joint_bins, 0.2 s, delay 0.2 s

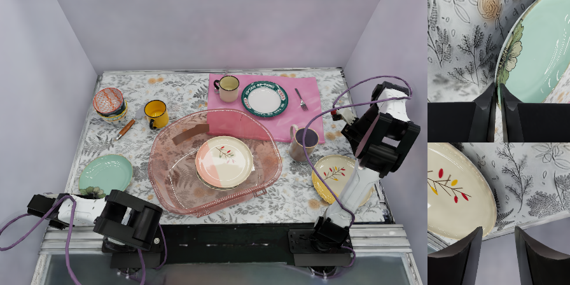R joints -28 124 102 -81 -8 -79, 312 -483 63, -11 21 -97, 76 -61 -22, 39. L joints 75 58 26 -38 29 -17, 129 443 43, 54 18 -82, 84 -10 53, 3. Camera -186 20 958, 51 2 -86, 0 -100 -2

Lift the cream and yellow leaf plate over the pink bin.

128 130 129 127 129 126 105 130 127 129 126 131 129 0
